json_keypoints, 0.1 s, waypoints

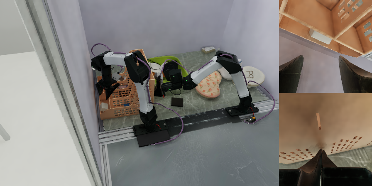R 204 237 75, 26 91 -33, 96 -27 0, 0. L 229 536 114, -5 4 -100, -83 -56 2, 61. Camera -667 522 923, 72 -17 -67, -23 -97 -1
{"right": {"points": [173.2, 127.4, 114.3, 194.7, 239.3, 75.3, 213.9, 233.8, 75.3]}, "left": {"points": [235.5, 531.7, 233.9, 195.8, 513.3, 115.0, 263.0, 559.1, 113.3]}}

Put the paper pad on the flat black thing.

{"right": {"points": [173.2, 127.3, 114.9, 194.7, 239.0, 75.6, 214.1, 233.5, 75.6]}, "left": {"points": [242.2, 548.4, 224.1, 179.4, 543.8, 114.3, 257.2, 558.5, 98.8]}}
